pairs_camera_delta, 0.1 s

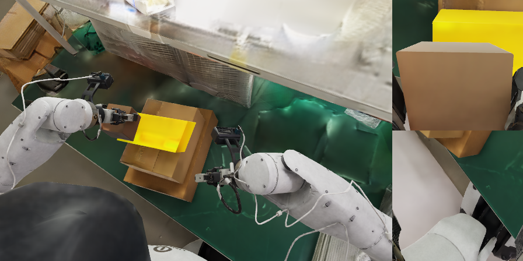R 56 129 706, -40 18 90, 91 2 41, 120. L -244 -49 827, 33 -5 94, 94 13 -32, 106. Camera 1008, -24 -41 -88

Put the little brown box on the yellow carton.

R: position x=+0 y=+0 z=+0 rotation rx=+0.1 ry=+0.0 rz=+0.1 | L: position x=+27 y=-1 z=-5 rotation rx=+0.3 ry=+0.5 rz=+1.3 grip=-36
